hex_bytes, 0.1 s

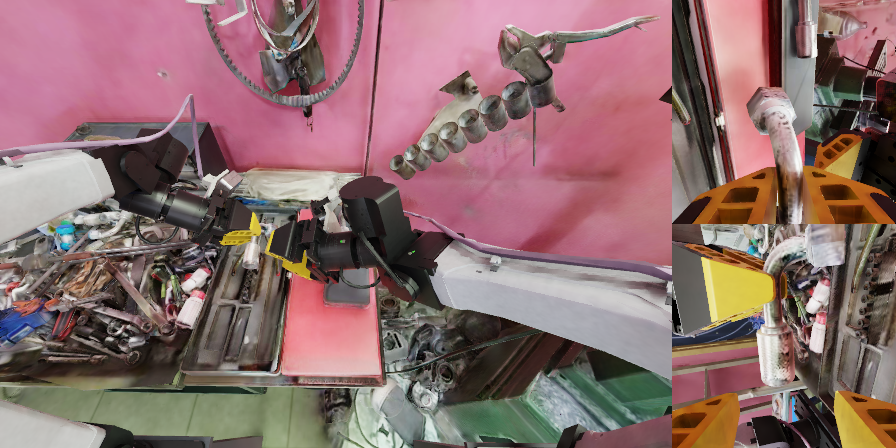R -93 378 224, -92 37 14, 37 93 4, 49. L -152 386 278, 79 61 5, 61 -79 -1, 12. Camera 557, 0 79 61, 100 1 0

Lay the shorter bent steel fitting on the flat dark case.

7FA7FE802800800800787801805801800800800FFF
